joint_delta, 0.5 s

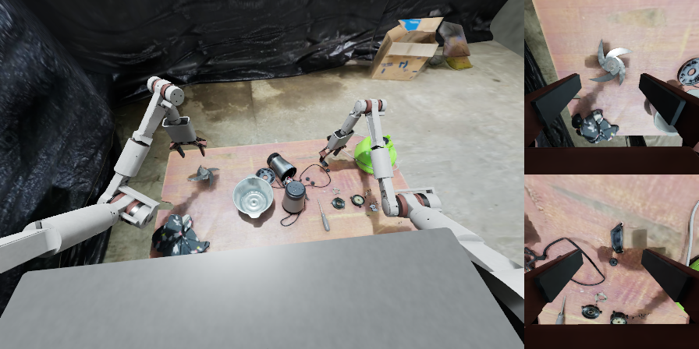R joints 135 -75 -95 -66 17 108 -22, 614 -385 74, 4 3 -100, 36 -93 -2, 78. L joints -126 -91 125 -91 -22 121 -41, 606 241 191, 0 1 -100, -1 -100 -1, 77. Torso joints 558. Base. Head -6 59. Camera 116 -7 804, 51 -5 -86, -10 -100 0

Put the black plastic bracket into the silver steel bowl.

R546490472606488462452500 L500500500500500500500501 B500500500
